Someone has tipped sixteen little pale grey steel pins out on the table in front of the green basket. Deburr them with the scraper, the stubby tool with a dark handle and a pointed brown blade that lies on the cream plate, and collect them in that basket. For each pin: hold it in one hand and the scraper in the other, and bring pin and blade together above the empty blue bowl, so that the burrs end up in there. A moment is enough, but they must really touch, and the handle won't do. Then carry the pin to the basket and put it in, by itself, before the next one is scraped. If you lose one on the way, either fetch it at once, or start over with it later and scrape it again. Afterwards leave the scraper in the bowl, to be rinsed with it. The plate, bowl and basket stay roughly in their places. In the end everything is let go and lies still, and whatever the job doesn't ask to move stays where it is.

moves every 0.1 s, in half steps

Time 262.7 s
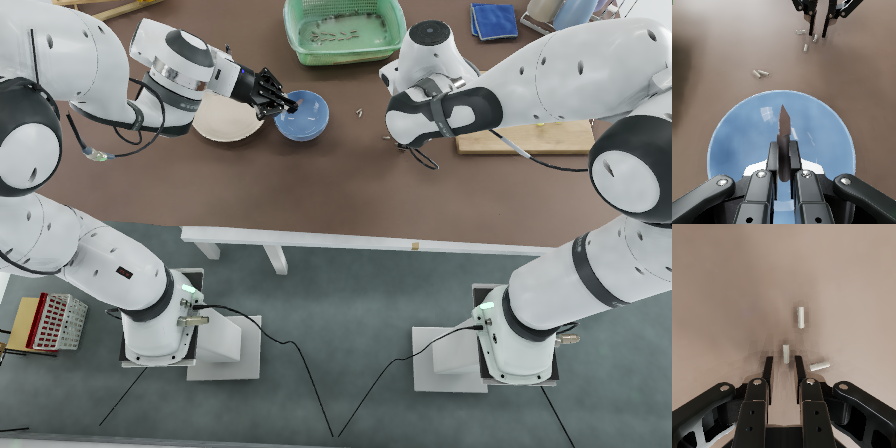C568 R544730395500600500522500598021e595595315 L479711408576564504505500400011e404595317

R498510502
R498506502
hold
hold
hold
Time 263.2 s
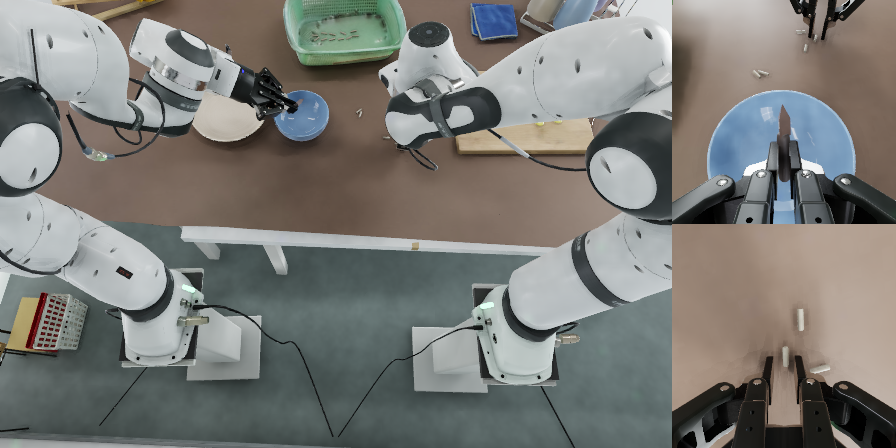C568 R544731396500600500522500598021e595595316 L479711408576564504505500400011e404595317

R500502500500500500486
R500502500500500500486
R500502500500500500481
R500502500500500500493
R500500500500500500494
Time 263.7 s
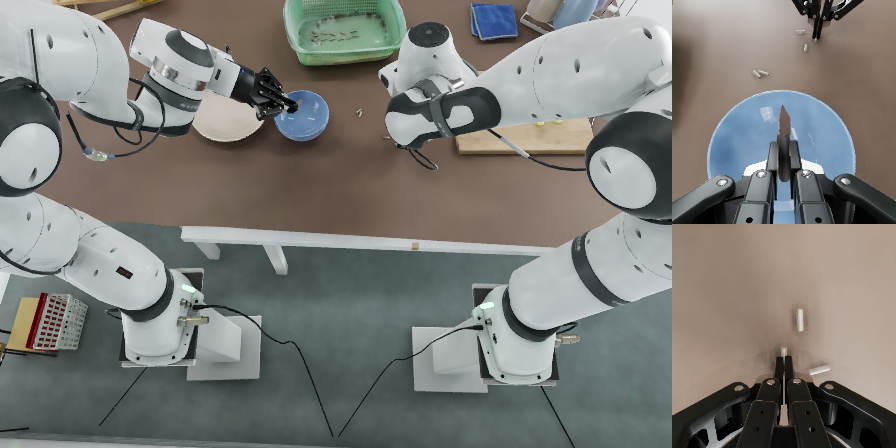C568 R544731396500600500522500598004e595596316 L479711408576564504505500400011e404595317

hold
R500494498
R500486498
R484466503501494512497
R470448508499490522497
R446440511499488528497
R433438515499486528497
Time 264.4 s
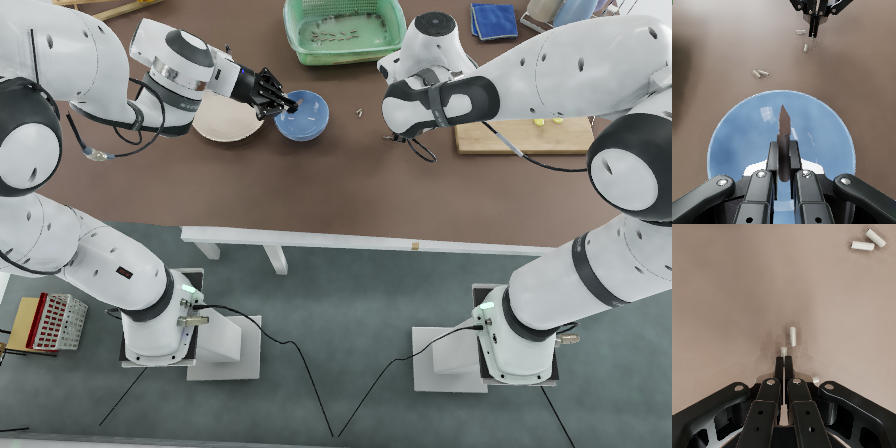C568 R538727399492600500518502598004e595595315 L479711408576564504505500400011e404595317

R421442514501486528497
R436458505499490522497
R434462507499490520497
R428464510497490522497
R415462516497488524497
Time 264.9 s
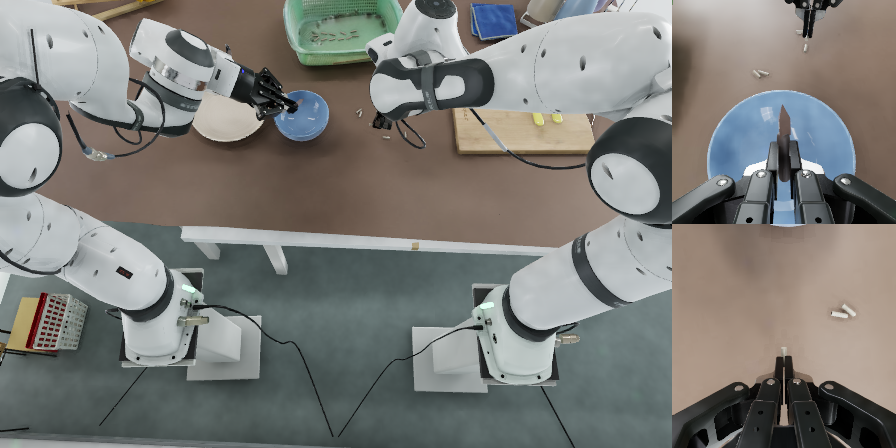C568 R526719402479598501513502599004e594595315 L479711408576564504505500400011e404595317

R429472514497490520497
R423474514497488522497
R417474514497488524497
R407470519497488526497
R423474516499490522497
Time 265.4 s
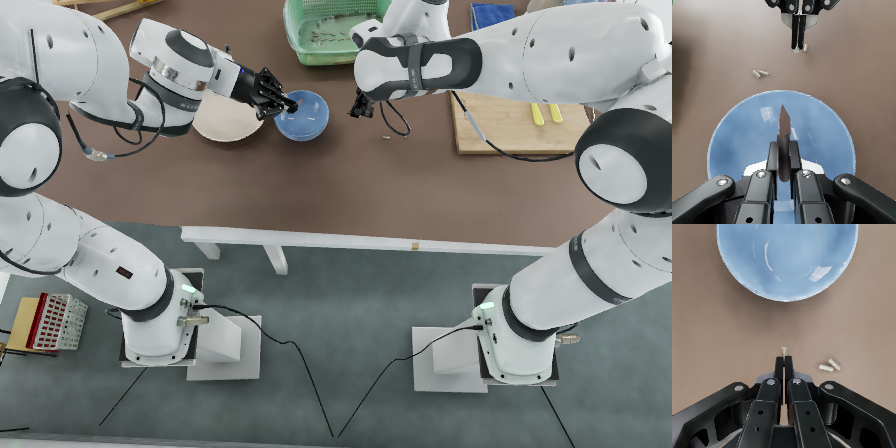C568 R512713406468595500508502600004e592597319 L479711408576564504505500400011e404595317

R419478514499488524497
R413480512499488526497
R409480513501488526497
R428486510501490522497
R434490505501490524497
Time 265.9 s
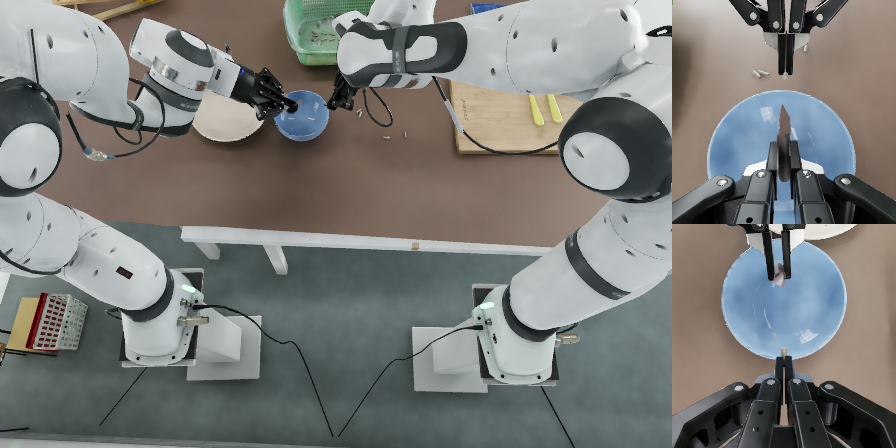C568 R499711409457590499502502600004e589599324 L479711408576564504505500400011e404595317

R442490501501490526497
R446490499503490526497
R456490498503492522497
R462486498503494518497
R468484500503494516497
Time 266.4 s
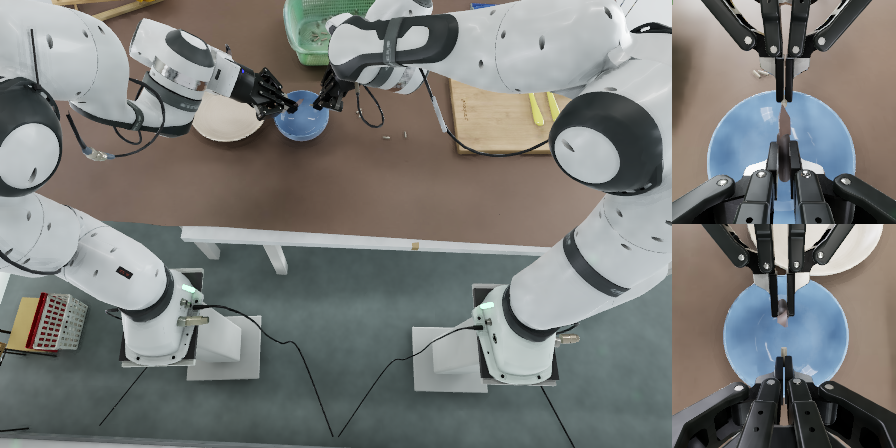C568 R491711408448585498498501600004e587600327 L479711408576564504505500400011e404595317

R472482499503496514497
R476484499501496512497
R476482499501496510497
R474480499501498510497
R478482499500498508497
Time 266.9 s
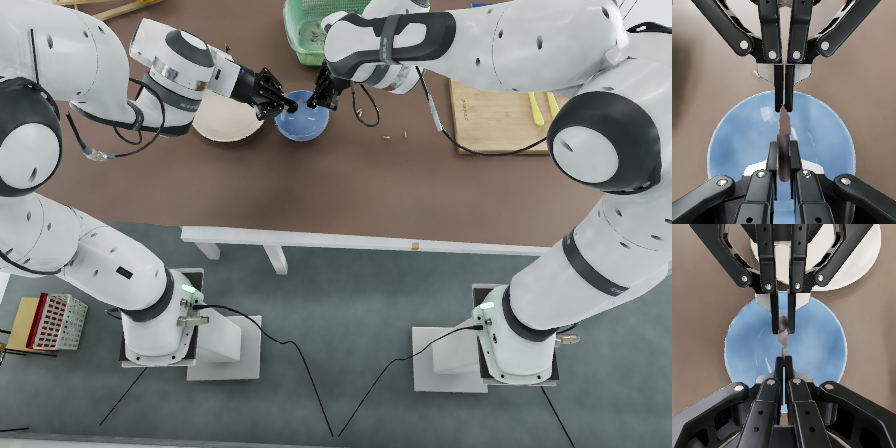C568 R488709408445584498496500600004e587601327 L479711408576564504505500400011e404595317

R484484499500498508497
R488488499498498508497
R490488499498498506497
R490488499498498506497
R490488499498498506497
R490488499498498506497
R490488499498498506497
R490490499498498506497
R492490496500498506497
